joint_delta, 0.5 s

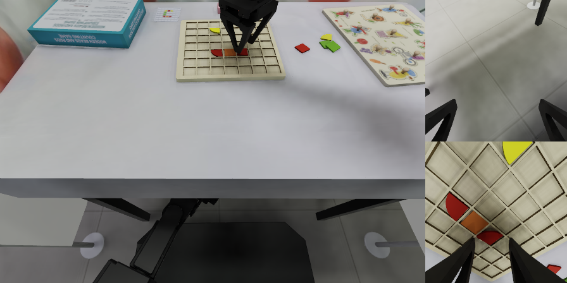R joints -106 16 114 -86 -113 -16 72, 595 -43 31, -1 -1 -100, 73 -68 0, 41. L joints -9 -4 -21 79 -11 -10 -17, 445 44 -377, 68 -37 -63, -56 -82 -12, 99. Torso joints 200. Base. Camera 217 26 274, 49 0 -87, -1 -100 -1

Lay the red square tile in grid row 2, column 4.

R485574514482500503506503 B500500500
